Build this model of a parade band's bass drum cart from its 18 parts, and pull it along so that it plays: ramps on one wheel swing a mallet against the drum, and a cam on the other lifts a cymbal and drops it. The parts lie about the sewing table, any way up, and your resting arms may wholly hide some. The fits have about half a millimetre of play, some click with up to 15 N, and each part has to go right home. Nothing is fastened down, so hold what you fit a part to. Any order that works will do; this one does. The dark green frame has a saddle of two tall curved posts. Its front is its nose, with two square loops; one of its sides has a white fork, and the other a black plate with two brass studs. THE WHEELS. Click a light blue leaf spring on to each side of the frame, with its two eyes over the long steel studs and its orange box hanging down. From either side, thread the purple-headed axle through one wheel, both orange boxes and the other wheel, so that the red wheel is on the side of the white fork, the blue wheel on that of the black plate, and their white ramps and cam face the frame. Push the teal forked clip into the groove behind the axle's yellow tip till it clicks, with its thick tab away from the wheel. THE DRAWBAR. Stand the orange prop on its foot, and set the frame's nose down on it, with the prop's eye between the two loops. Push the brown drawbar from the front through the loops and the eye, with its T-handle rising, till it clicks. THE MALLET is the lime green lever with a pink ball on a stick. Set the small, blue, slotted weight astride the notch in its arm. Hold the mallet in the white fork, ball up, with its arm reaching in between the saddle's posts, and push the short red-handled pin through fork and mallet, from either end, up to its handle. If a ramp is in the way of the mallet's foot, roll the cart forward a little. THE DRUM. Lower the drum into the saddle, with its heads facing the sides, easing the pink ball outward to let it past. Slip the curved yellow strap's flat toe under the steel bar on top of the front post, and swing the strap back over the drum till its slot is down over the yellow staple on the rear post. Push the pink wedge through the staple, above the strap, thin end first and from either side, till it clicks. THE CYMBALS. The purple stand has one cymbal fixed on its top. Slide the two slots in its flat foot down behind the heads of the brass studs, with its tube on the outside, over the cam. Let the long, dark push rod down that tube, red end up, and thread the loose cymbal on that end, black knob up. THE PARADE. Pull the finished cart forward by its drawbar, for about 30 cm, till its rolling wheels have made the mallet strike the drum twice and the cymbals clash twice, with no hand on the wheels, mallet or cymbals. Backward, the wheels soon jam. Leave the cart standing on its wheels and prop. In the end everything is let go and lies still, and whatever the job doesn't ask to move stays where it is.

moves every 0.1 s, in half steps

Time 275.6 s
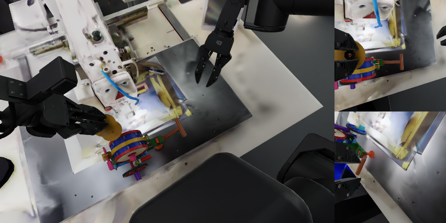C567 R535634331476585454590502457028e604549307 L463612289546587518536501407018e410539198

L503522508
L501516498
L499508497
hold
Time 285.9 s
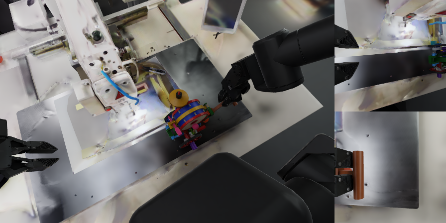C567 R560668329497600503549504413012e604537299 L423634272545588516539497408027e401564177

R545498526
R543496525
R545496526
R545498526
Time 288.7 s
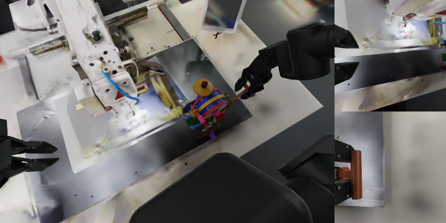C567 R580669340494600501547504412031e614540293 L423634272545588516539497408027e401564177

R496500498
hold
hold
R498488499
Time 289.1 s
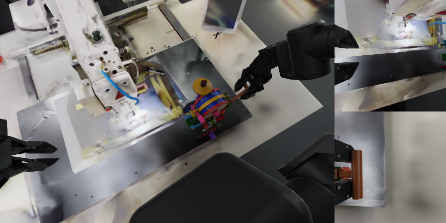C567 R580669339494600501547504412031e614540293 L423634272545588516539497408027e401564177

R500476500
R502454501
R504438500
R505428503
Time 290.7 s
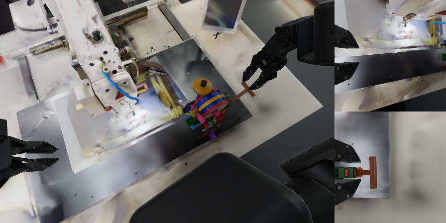C567 R581650339494600501547504412031e614529282 L423634272545588516539497408027e401564177

hold
hold
hold
hold
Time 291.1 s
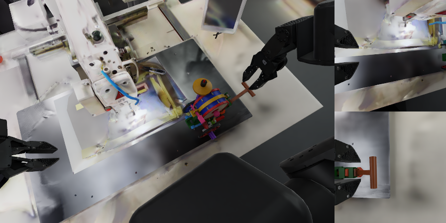C567 R581650339494600501547504412031e614529282 L423634272545588516539497408027e401564177

done
